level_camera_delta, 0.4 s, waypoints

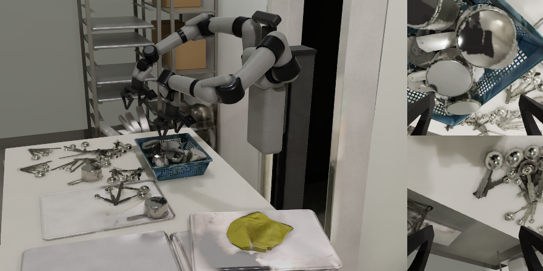R -321 632 2142, -22 96 14, -57 -1 -82, 89. L -137 661 1832, -13 98 13, -58 3 -81, 89. Camera 840, 0 34 94, 100 0 0

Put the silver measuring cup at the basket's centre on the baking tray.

R500500500500500500501 L505503542500530502501
